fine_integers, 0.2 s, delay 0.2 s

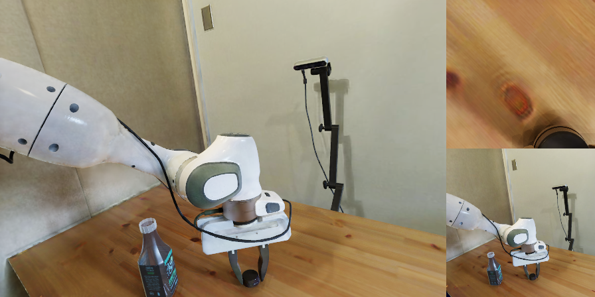R 558 -212 24, -4 -3 -100, 68 -74 -1, 41. Camera 166 -479 472, 76 59 -27, 58 -81 -12
55778,-21191,2419,29152,11387,-664,4086

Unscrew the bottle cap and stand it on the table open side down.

55713,-21354,1767,29294,11246,-69,3444
